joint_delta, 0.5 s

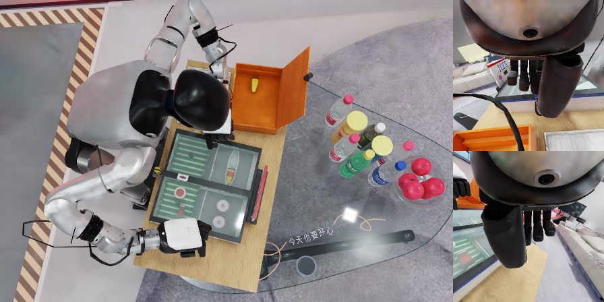R joints 36 -39 -50 -29 -67 -23 -29, 145 -282 298, 20 -16 -97, 85 52 9, 33, tips 6 90 208, -10 171 200, -14 78 131, -32 79 122, -52 87 115. L joints -41 80 -34 -22 70 -23 25, 151 60 248, -18 -5 -98, 7 100 -7, 37, tips -55 -86 193, -71 -174 185, -50 -79 119, -66 -79 108, -83 -83 96. Camera 234 -315 1457, -4 27 -96, 99 16 0

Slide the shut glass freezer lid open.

R500500500500500500500508t500500500i500500500l500500500 L501498499498501503500463t497485503i501514500m500500500
